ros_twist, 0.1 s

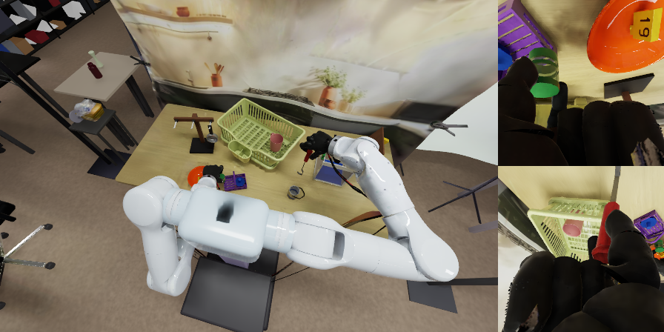R 392 -223 337, -19 33 -93, -87 -50 0, 15, tips 19 -127 204, 13 -160 187, -4 -126 111, 10 -126 101, 20 -115 89. L 311 178 93, 24 -44 -87, 87 49 0, 30, tips 9 135 198, 16 171 189, -1 135 104, 16 126 89, 28 121 85. Camera -138 -92 1042, 50 12 -86, 24 -97 0

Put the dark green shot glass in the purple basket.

right_twist: {linear: {x: 0.000, y: 0.000, z: 0.000}, angular: {x: 0.00, y: 0.00, z: 0.00}}
right_gripper: {position: 0.000}
right_thumb: {thumb_x: 0.000, thumb_y: 0.000, thumb_z: 0.000}
right_index: {index_x: 0.000, index_y: 0.000, index_z: 0.000}
right_middle: {middle_x: 0.000, middle_y: 0.000, middle_z: 0.000}
right_ring: {ring_x: 0.000, ring_y: 0.000, ring_z: 0.000}
right_little: {little_x: 0.000, little_y: 0.000, little_z: 0.000}
left_twist: {linear: {x: 0.007, y: -0.032, z: -0.010}, angular: {x: 0.00, y: 0.00, z: 0.00}}
left_gripper: {position: 0.000}
left_thumb: {thumb_x: 0.000, thumb_y: 0.000, thumb_z: 0.000}
left_index: {index_x: 0.000, index_y: 0.000, index_z: 0.000}
left_middle: {middle_x: 0.000, middle_y: 0.000, middle_z: 0.000}
left_ring: {ring_x: 0.000, ring_y: 0.000, ring_z: 0.000}
left_little: {little_x: 0.000, little_y: 0.000, little_z: 0.000}
